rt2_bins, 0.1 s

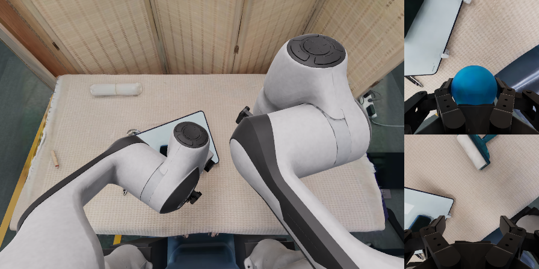R 324 -176 332, -1 0 -100, -70 -71 1, 80. L 226 50 173, -19 18 -96, -68 -73 0, 58. Camera 130 -30 870, 38 0 -92, -4 -100 -1

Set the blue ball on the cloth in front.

0 128 128 128 128 128 128 14 121 126 109 127 128 131 201
